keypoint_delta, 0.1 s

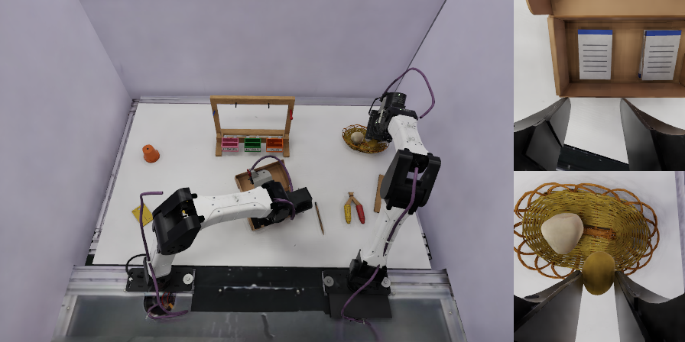R 444 871 642, 16 85 50, 97 -3 -26, 31. L 32 885 338, -18 87 46, 93 0 37, 56. Camera 974, 1 87 50, 100 -1 0

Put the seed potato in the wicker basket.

R512507524504497501484500506 L500500500504500502495500498
